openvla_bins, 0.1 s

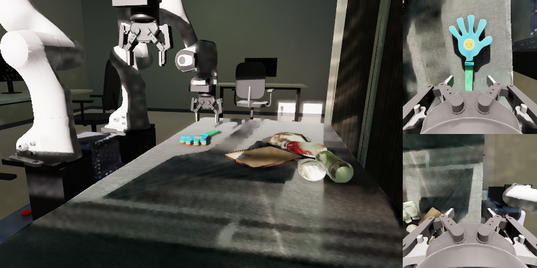R -149 -191 748, -2 97 24, -96 -9 26, 85. L 25 -59 1205, 1 97 23, -89 -10 45, 85. Camera 295, 0 -97 -23

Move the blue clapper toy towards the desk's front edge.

128 128 128 128 128 128 255 128 130 128 128 129 128 255
